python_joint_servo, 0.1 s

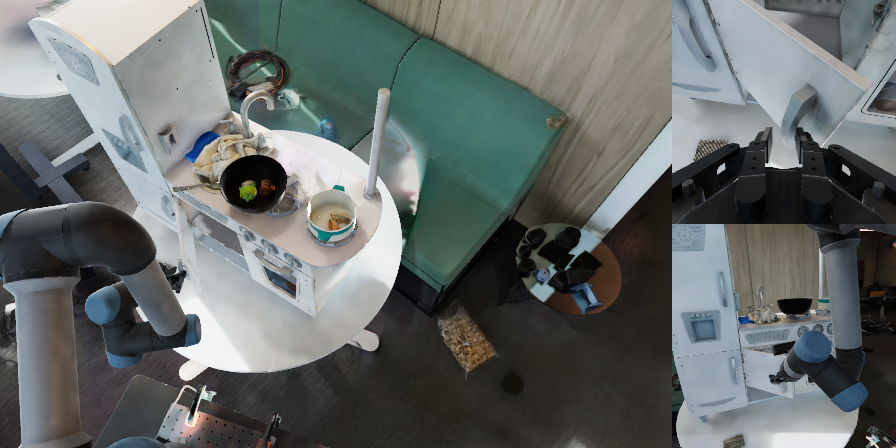R joints -150 -21 120 -228 -113 25, 464 313 278, 70 -5 -71, -6 -100 1, 25. Camera 52 -321 1535, 49 18 -85, 35 -94 0
arm.servo_j([-2.611, -0.374, 2.092, -3.975, -1.980, 0.440])
arm.gripper.move(0.025)

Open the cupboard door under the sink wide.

arm.servo_j([-2.574, -0.398, 2.076, -3.902, -2.025, 0.522])
